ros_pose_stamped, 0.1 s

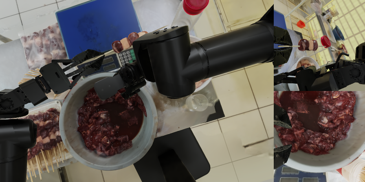R 410 40 140, 4 40 -92, 100 3 6, 39. L 506 37 287, 13 -93 -35, -91 3 -42, 3. Camera 327 -6 735, 7 -2 -100, -45 -89 -2
right_pose: {position: {x: 0.4100, y: 0.0401, z: 0.1404}, orientation: {x: -0.678, y: -0.706, z: -0.162, w: 0.124}}
right_gripper: {position: 0.0390}
left_pose: {position: {x: 0.5057, y: 0.0371, z: 0.2868}, orientation: {x: 0.479, y: -0.667, z: 0.505, w: 0.265}}
left_gripper: {position: 0.0027}

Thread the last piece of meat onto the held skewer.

right_pose: {position: {x: 0.3975, y: 0.0558, z: 0.0972}, orientation: {x: -0.678, y: -0.705, z: -0.148, w: 0.147}}
right_gripper: {position: 0.0388}
left_pose: {position: {x: 0.5057, y: 0.0373, z: 0.2867}, orientation: {x: 0.480, y: -0.667, z: 0.505, w: 0.265}}
left_gripper: {position: 0.0000}
